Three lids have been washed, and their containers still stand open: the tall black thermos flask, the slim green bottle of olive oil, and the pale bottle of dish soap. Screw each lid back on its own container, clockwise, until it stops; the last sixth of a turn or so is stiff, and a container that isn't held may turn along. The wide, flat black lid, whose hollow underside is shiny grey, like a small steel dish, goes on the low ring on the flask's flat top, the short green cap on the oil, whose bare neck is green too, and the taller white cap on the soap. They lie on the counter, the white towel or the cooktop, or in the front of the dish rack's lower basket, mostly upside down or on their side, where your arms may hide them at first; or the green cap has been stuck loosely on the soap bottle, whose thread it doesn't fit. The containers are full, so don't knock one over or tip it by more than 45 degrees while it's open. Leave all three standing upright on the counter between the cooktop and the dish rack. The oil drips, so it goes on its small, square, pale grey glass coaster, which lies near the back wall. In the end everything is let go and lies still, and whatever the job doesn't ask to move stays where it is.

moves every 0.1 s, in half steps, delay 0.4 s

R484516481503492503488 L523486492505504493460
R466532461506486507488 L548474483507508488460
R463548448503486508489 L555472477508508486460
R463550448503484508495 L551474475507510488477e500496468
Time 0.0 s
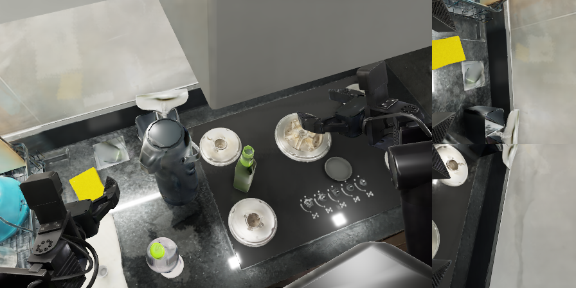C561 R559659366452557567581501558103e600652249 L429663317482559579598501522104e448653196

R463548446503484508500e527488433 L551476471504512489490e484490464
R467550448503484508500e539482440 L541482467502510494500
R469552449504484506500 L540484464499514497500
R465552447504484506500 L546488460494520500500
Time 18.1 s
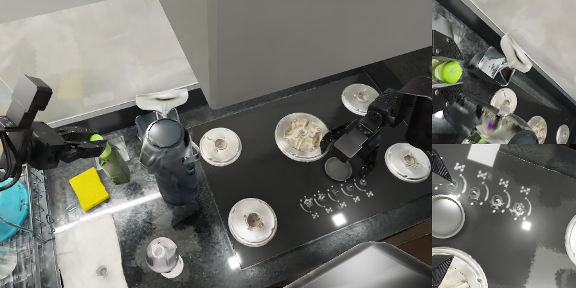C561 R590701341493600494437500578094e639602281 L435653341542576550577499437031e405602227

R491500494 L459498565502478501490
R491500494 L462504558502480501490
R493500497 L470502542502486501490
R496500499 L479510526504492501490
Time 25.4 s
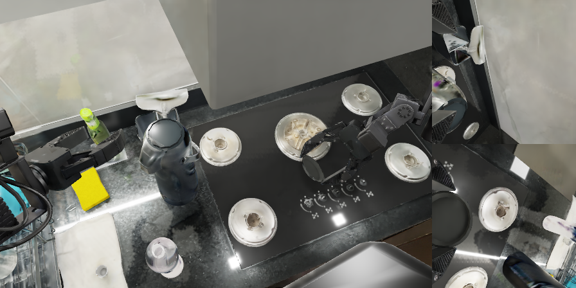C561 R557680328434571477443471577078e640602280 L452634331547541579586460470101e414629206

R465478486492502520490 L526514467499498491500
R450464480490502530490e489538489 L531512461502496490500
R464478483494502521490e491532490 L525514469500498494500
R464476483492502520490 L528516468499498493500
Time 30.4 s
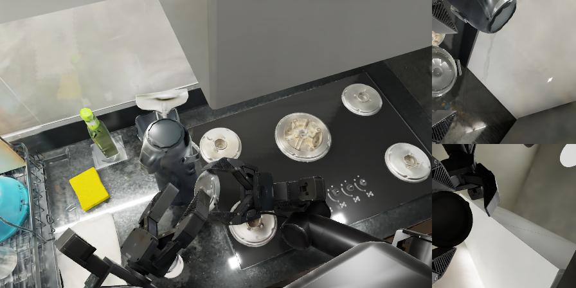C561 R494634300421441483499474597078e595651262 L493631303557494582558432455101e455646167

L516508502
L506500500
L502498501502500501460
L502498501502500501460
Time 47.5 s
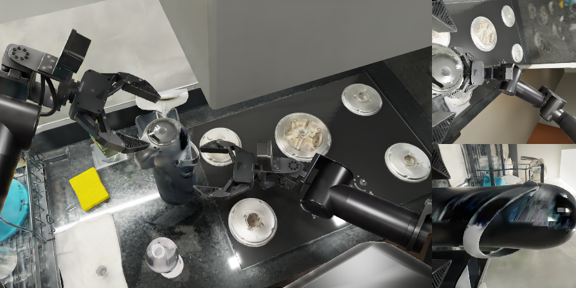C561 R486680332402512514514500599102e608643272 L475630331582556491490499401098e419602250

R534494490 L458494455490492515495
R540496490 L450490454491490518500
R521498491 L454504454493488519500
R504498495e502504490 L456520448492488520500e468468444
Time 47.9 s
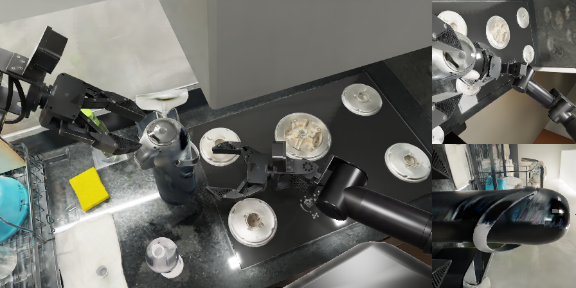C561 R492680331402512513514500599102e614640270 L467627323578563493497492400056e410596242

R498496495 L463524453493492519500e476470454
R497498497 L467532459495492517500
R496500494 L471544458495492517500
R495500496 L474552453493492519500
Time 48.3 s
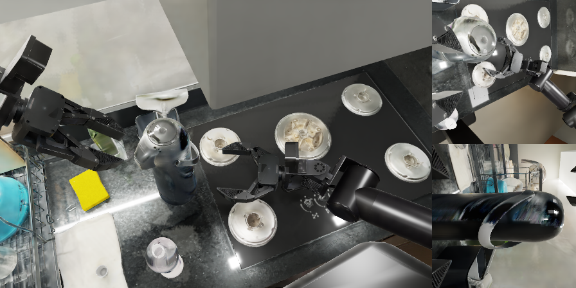C561 R497679330402512513514500599102e618639269 L457628314569572495507486401055e405592233

R497498497 L476556454493492517500
L477558454495492517500
L476560454494490519500
L487538469496496511500
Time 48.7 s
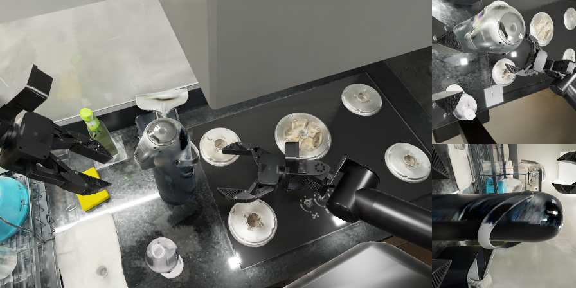C561 R497679330402512513514500599102e617639268 L450636306560580496516484403055e401589224

L488538471496496509500
L482552465496492516500
L479564455495492517500
L490538470496496509500
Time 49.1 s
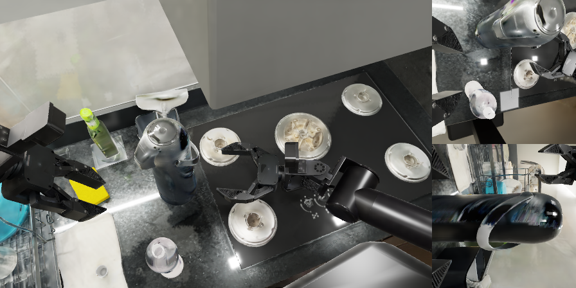C561 R497679330402512513513500599102e617639268 L446646298550586497523483404055e399589217

L490540472496496509500
L484554470498492516500
L484566459495490517500
L494540472496496509500
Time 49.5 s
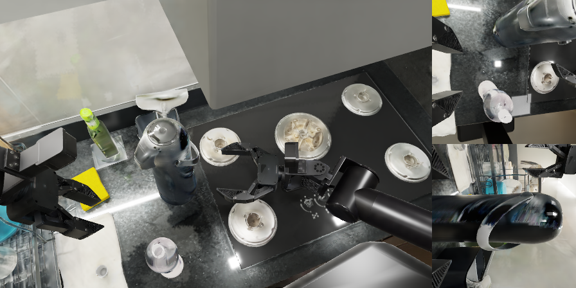C561 R497679330402512513513500599102e617639268 L442655292542591498530484406055e398590212

L493542474496496509500
L485558473498492516500
L487570462497492518500
L495542474496496509500
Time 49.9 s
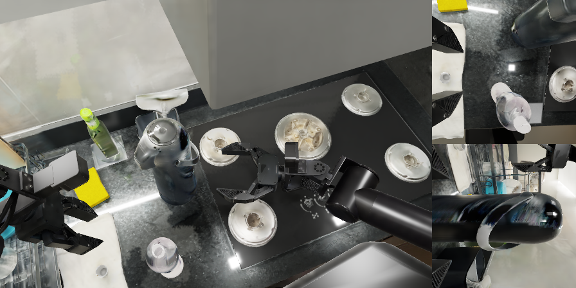C561 R497679330402512513513500599102e617639268 L439664287532595499536486408055e398591209

L495542474496496509500
L486558475500494517500
L494566465498494516500
L502544475496496509500
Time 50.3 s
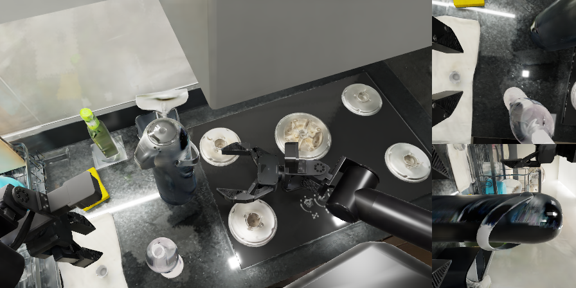C561 R497679330402512513513500599102e617639268 L435674282522598500543490410055e398593207

L502536479497498507500
L498536484499496508500
L499536480497496507500
L502528484498498506500
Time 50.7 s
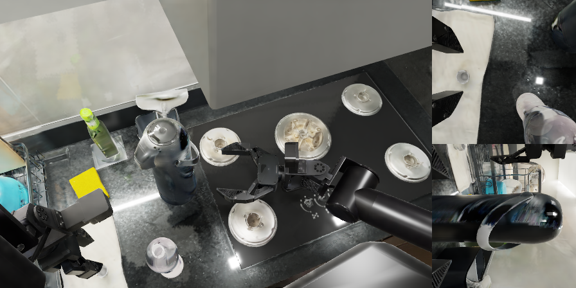C561 R497679330402512513513500599102e617639268 L432684278511599500549495413055e398595208

L503524486
L503520488499500504500
L499518491
L503516493499500504500
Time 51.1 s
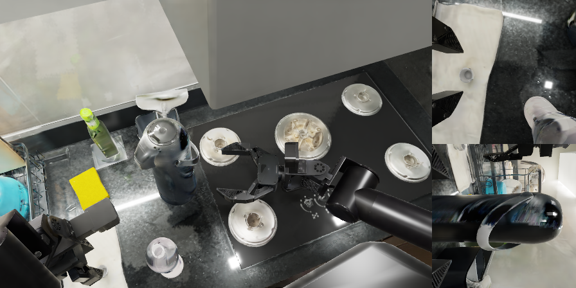C561 R497679330402512513513500599102e617639268 L430690276505600501552498414055e399598208

L501516492
L504516491499498502500
L503512493
L506506496
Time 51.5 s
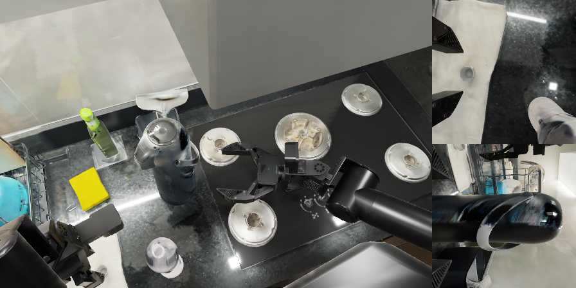C561 R497679330402512513513500599102e617639268 L429693275502600500553500415055e399599209

L505502498
L503502499
L503502499
hold
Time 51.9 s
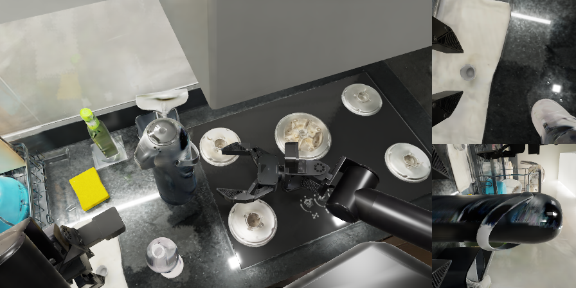C561 R497679330402512513513500599102e617639268 L429695274500600500554500416055e400600209

hold
L503524499
L502540501
L501544496
L501528496
L500522496
L501522498
L499522497
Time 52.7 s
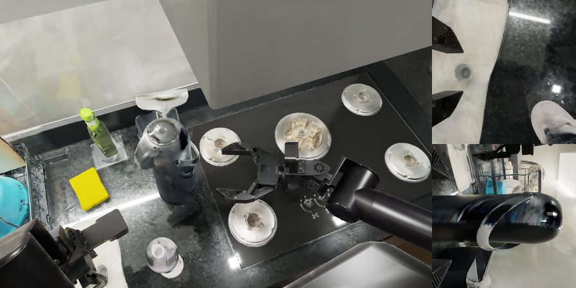C561 R497679330402512513513500599102e617639268 L430701274501600501553500415055e400602210

L501518498
L498516499
L500512500
L499514497
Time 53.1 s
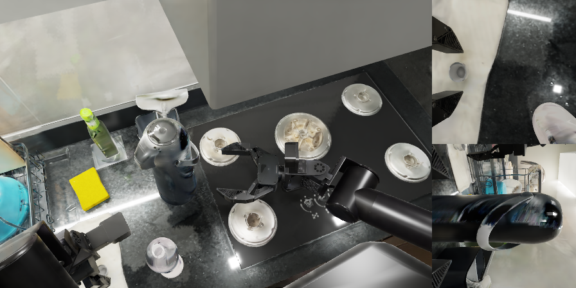C561 R497679330402512513513500599102e617639268 L430705274501600500553500415055e401604210

L500514500
L499512497
L498506499
hold
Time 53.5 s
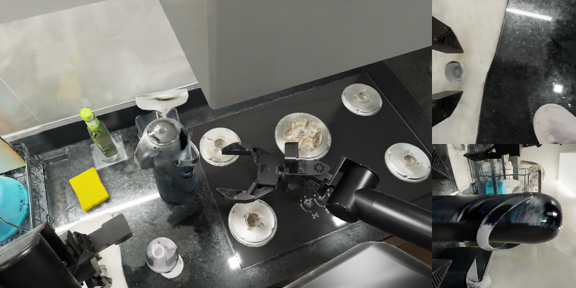C561 R497679330402512513513500599102e617639268 L430708274501600500553500415055e401606211

L498500499499500502460
L500500500499500502460
L502500501500500500460
L499498502500500500473
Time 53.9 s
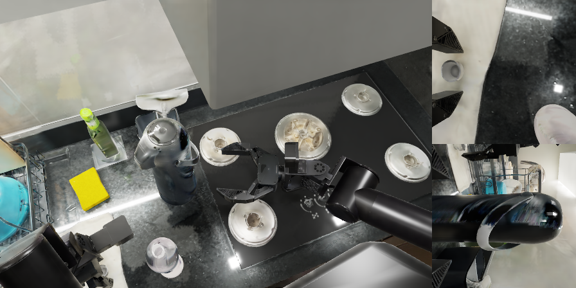C561 R497679330402512513513500599102e617639268 L430709274501600500553500415055e402606211

L497498501500500500473
L497498501502500501473
hold
hold
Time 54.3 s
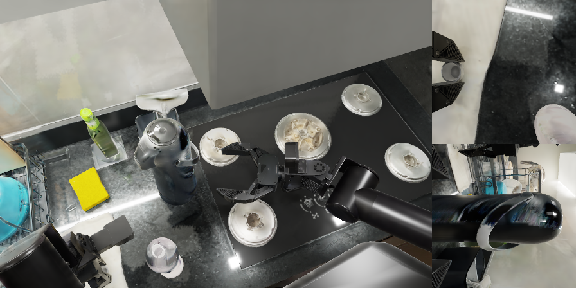C561 R497679330402512513513500599102e617639268 L430709274501600500553500415028e402606211

hold
hold
R510474497503496508460 L502466501
R518448492509490516460 L502430501499500497490
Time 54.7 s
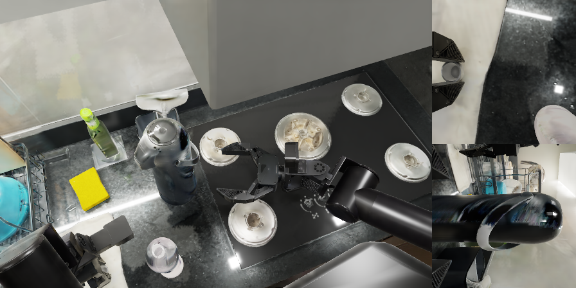C561 R497679330402512513513500599102e617639268 L430709274500600500553500415028e401606211

R525438497510490517462 L514422523499498487490
R525440497510490517477 L522430537499494480490
R526438495510490519493 L531438547499490471490
R525438497510490519500 L537444552496490466490
R523438496510490519500 L539448554497488464490
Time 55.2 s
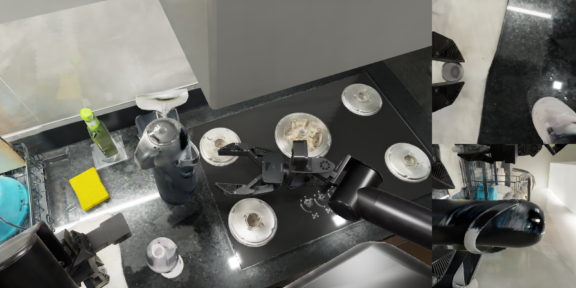C561 R500670328400502507507496600066e618639268 L432699273505600498554495416028e401603211

R523438496510490519500 L543448554497488464490
R523436496510490519500 L540446551495490464490
R523434496511490520500e490508498 L543442548495490464490
R523434496511490520500e487510499 L543436543495488464490
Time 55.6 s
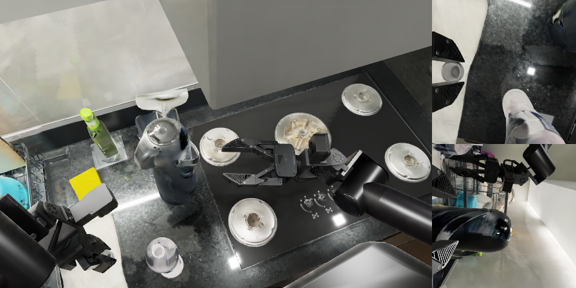C561 R505657326401488498500490599060e618638269 L441688282530595495556478420028e400600213

R522434498510490519500 L547432538495490464490
R523436496510490519500 L547426534495490464490
R523432496511490520500 L548420530495490464490
R521434496510490519500 L548414526495490464490
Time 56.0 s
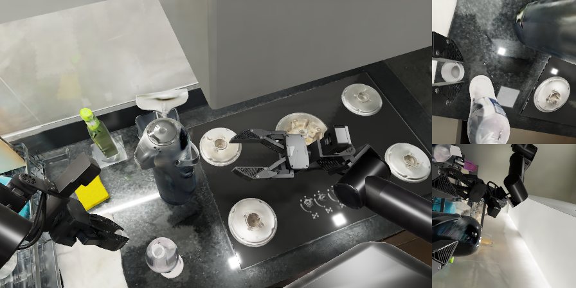C561 R510644324404475488493482598060e617639269 L451676290555583494554459426028e401601218

R521434496510490519500 L549412522495492464490
R522434494511488520500 L551408518495492464490
R522432494511488522500e479508509 L552406515493492463490
R521432496511490522500e480508507 L555410520493492463490e514526514
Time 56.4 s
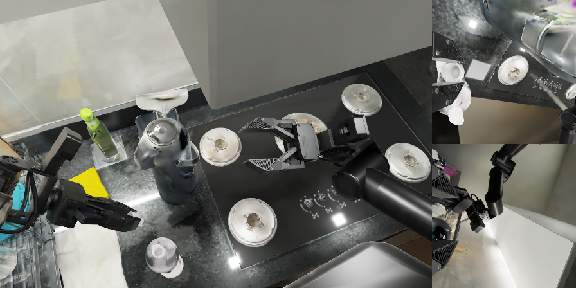C561 R515631323409464479488474596060e615639271 L461659295576565495545442432028e402602221

R523432496511490522500 L558416523495492464490e517532517
R524432494511490520500 L567420527494492461490
R522432494511490520500 L567426531491492462490
R518436492510490519500 L571430537491492462490
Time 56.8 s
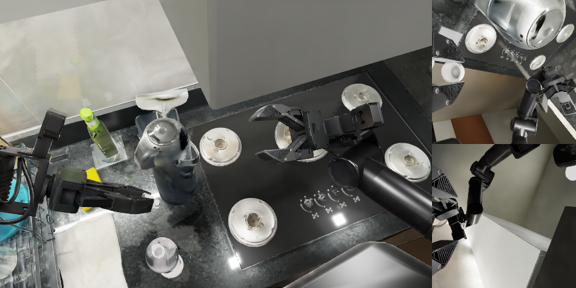C561 R519618321418453468484465592060e613640273 L472640298591542497531428438028e404604224

R514438493510490519500 L574434541494492461490
R493464495506494511500 L567448538494494467490
R475488498502498505500 L558460532494496472490
R471500497 L551464529497498475490
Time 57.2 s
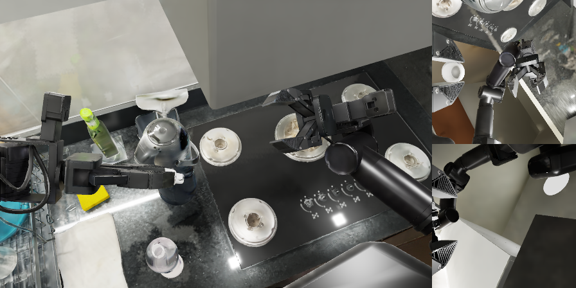C561 R524605319428445458482456588060e609640276 L486623305599515502513419443028e408610229

R479500498 L533478520498498484490
R491498501 L527482517496498488490
L527480519496498488490
L526482515498498488490
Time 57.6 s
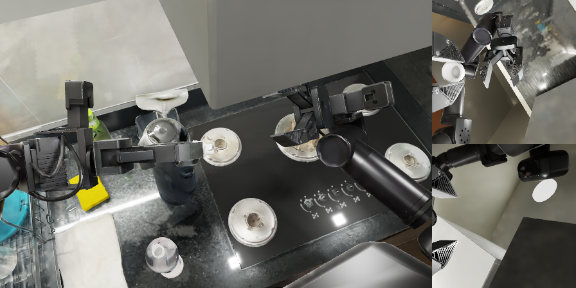C561 R521601318432443454482453586060e606640278 L499613311600494505497416446028e414617235

L521484513498498488490
L517488511499498491490
L513492510499498493490
L512492507
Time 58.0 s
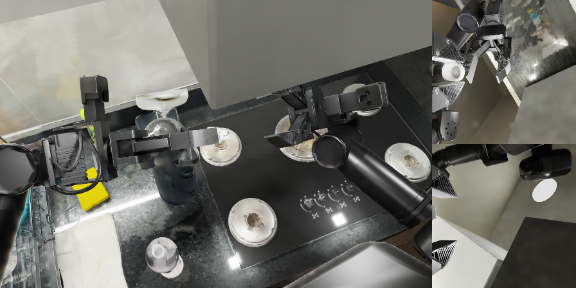C561 R520600318432443454482453586060e605641278 L504609315599486507491415448028e418620237

L512492507498500495490
L512490509499500493490
L512492509
L507496505
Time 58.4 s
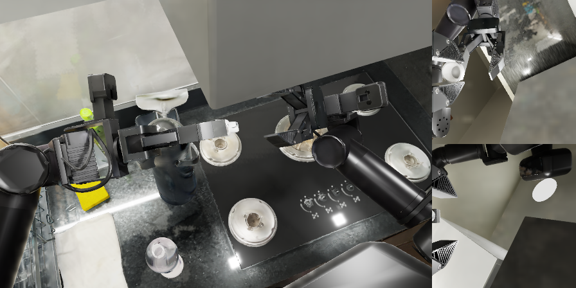C561 R520600318432443454482453586060e605641278 L507607316598481508488415449028e420622239

hold
Re503494508
Re503494508
hold
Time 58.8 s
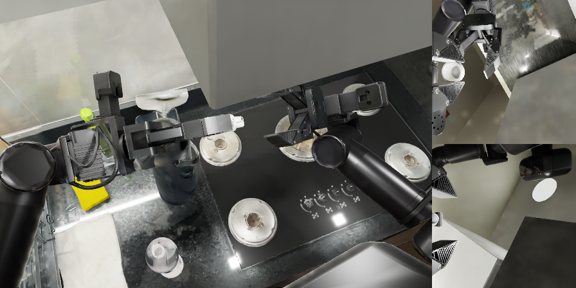C561 R520600318432442454482453586060e605641279 L509606317597478508485415449028e422623240

hold
hold
R483506500
R463510500
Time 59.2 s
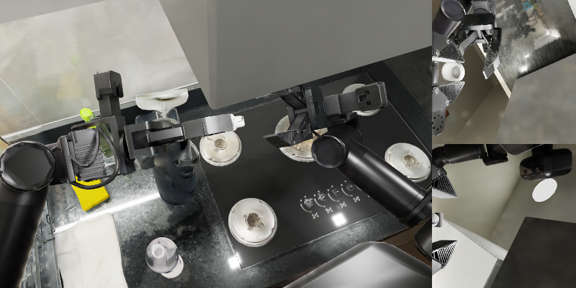C561 R520600318432443454482453586060e604640279 L508606318597478508485415450028e422623240

R454510497
R454508497
R463506496
R471504497
R486502499
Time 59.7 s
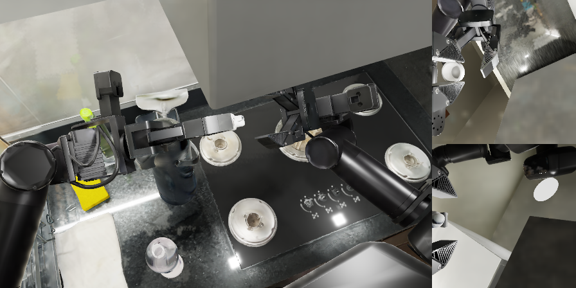C561 R514602318432443455482453586060e601641280 L509606318597478508485415449028e422623240

R494500500
R498500499502500501460
R498500499502498501460
R498500499500498500460
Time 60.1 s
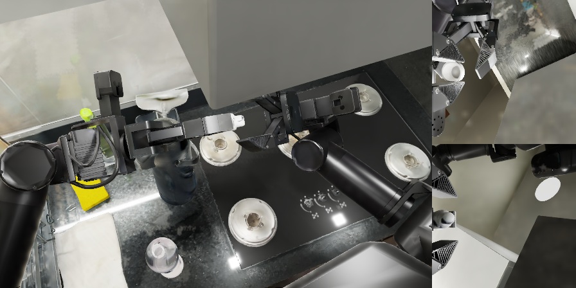C561 R508603317432442454482453586060e596642281 L509606318597478508485415449028e422623240

R498498499500500500467
R499500497500500500472
R499502497500500500472
R499502497500500500472
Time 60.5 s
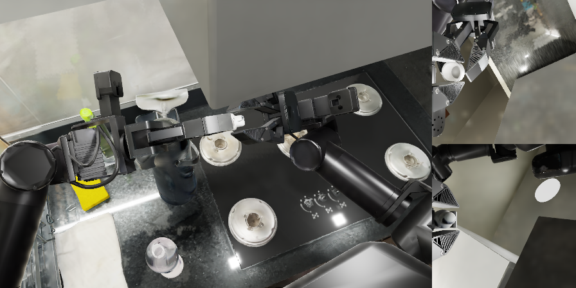C561 R508603318432442454482453586028e596642281 L509605318597478508485415450028e422623240

L500502500500498500519
L500502500500498500519
L500502500500500500516
L499500497501500498507
hold
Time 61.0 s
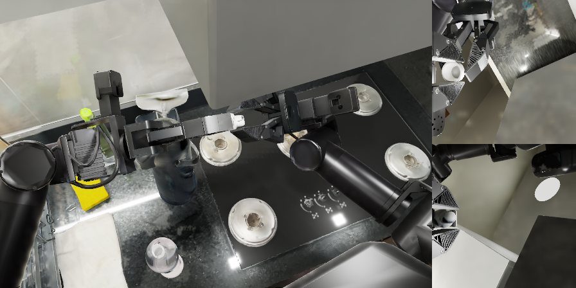C561 R508603318432442454482453586028e596642281 L509605318597478508485415449029e422623240

hold
hold
hold
R508498501 L472506495
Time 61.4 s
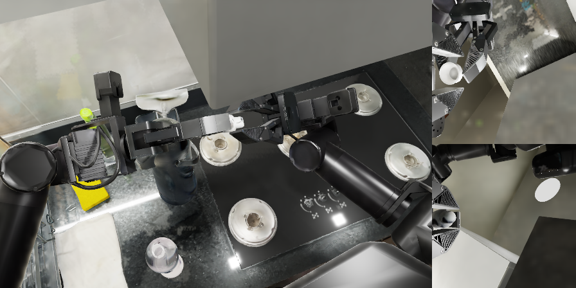C561 R508603317432443454482453586028e596642281 L509606318597478508485415449046e422623239

R517498500501500498490 L443512492
R507510492503498488490 L438518477504490501540
R493522484504498478490 L450516458508482501540
R493518486502498484490 L471518460504488500540
R489522485502498484490 L479524455506486502529
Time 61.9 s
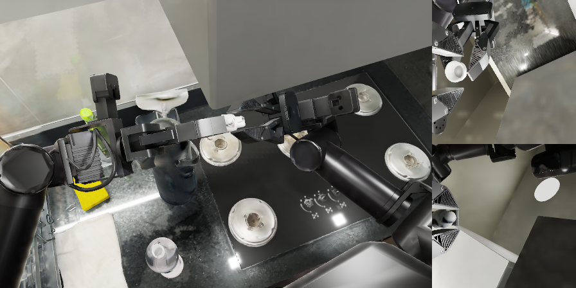C561 R509603317432443454482453586028e597642281 L503607316597477508484416449046e420623236

R478530478503498475490 L477520444510480502518
R480530479505496476490 L476526436508480501509
R483530478505496476490 L474538440509484506500e488500396
R479530477504498474490 L469546442509484510500e490490401
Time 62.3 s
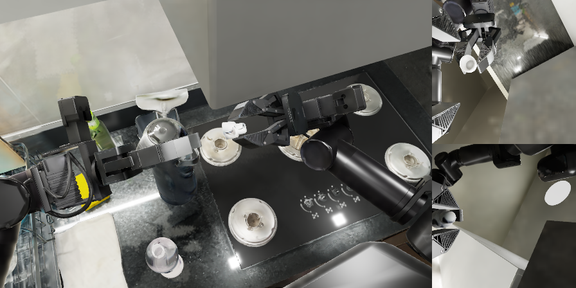C561 R508607315426453452475454585028e603640281 L496608310596476517491419442094e414624221

R483528478505498476490 L469540453507486509500
R483528478505496476490 L470550456506488513500
R480528479503496475490 L466556461509488516500
R480526479505496476490 L464560460507490516500
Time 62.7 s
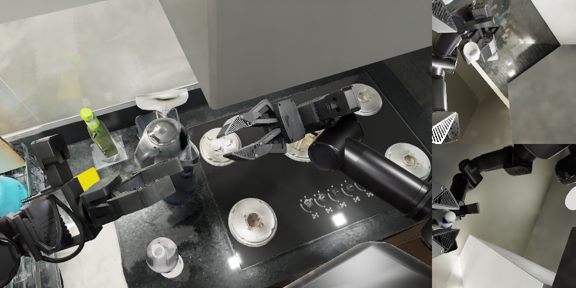C561 R503614310420469450465457583028e608637282 L490613298593478528502425434103e410623202

R481528477506496474490 L464560462506490517500
R480528479506498474490 L463562464506490517500
R480528479505498476490e510486506 L464562462506490517500
R479530477505496476490e506488507 L465564462505490519500
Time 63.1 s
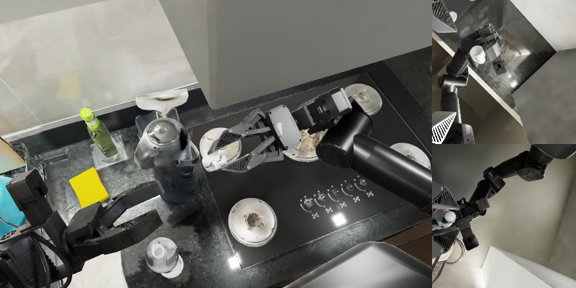C561 R499620306417484447456462581028e613633284 L483622291592485535516432429103e408617187

R479528477506496474490 L470568462505492519500
R482526480505498476490 L476562464506494517500e510490465
R480526479505498476490 L474564468506492517500e517504464
R479532477507496473490 L473566472510490519500
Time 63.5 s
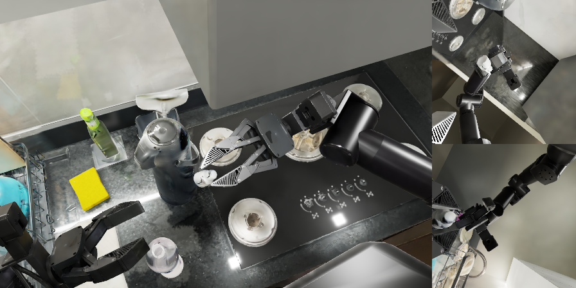C561 R495627301416502445448468579028e615629286 L475633285591495542531441426103e407609178

R483524478505496476490 L479558477507492516500
R480524479505496476490 L485558479508494518500
R477532476507496473490 L484566481512494524500
R480522479506498479490 L486554486509494516500
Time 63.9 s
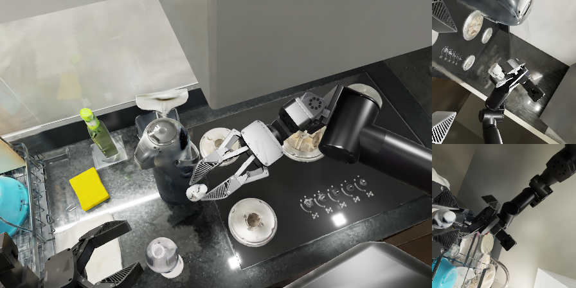C561 R490633297420519444441477577028e615626289 L469646279588505546543452423103e408607171

R480522479506498479490 L492556488509496516500
R476532475507496473490 L494566489512496524500
R478522478504496478490 L495550491508496518500
R480520479504496478490 L497550492508496518500
